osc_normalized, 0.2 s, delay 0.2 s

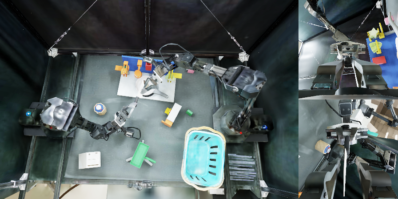R 112 16 206, -60 74 -31, -48 -1 88, 28. L 57 51 173, 58 -76 31, 49 2 -87, 12. Camera -192 -20 1043, 30 0 -95, 3 -100 1

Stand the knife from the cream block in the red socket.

[-0.001, 0.000, -0.002, -0.003, -0.014, -0.001, 1.00, -0.005, 0.001, -0.005, 0.000, 0.000, 0.000, 1.00]
